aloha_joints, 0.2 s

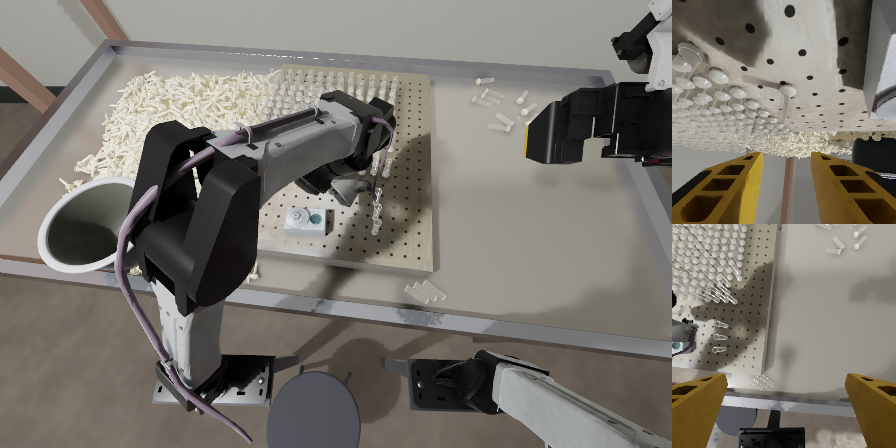R joints -13 76 99 -83 -6 -11, 275 -279 367, 50 -1 -86, -2 -100 0, 94. L joints -35 123 99 -65 -38 81, 400 73 140, 37 50 -78, -88 47 -11, 35. Camera 54 2 608, 43 2 -90, 2 -100 -1
[-0.618, 2.154, 1.730, -1.134, -0.665, 1.412, 0.38, -0.236, 1.326, 1.723, -1.450, -0.106, -0.193, 1.00]

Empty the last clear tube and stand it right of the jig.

[-0.606, 2.202, 1.772, -1.150, -0.738, 1.476, 0.39, -0.236, 1.326, 1.723, -1.450, -0.106, -0.193, 1.00]
